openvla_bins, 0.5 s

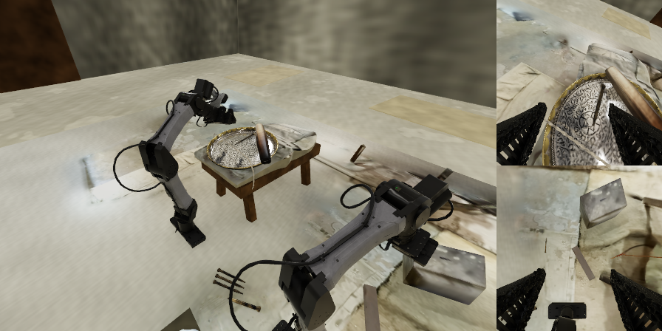R 384 202 634, 39 54 75, 66 40 -63, 94. L -99 -201 1094, 50 14 86, 85 13 -52, 90. Camera 847, 0 -83 -56

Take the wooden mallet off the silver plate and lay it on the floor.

128 128 128 128 128 128 255 174 147 102 120 114 108 241
